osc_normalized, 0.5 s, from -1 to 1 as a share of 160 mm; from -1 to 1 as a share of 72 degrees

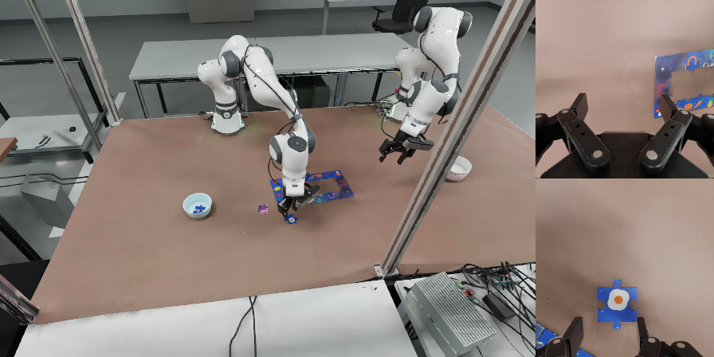R 685 -293 31, 2 -3 -100, 62 -78 3, 54. L 584 146 172, -1 -25 -97, 2 -97 25, 84. Camera 1492 -486 987, -73 9 -68, 12 99 0

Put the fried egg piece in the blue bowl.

[0.036, -0.042, -0.037, -0.001, 0.002, -0.030, -0.34, 0.000, 0.000, 0.001, 0.000, 0.000, 0.000, -0.91]
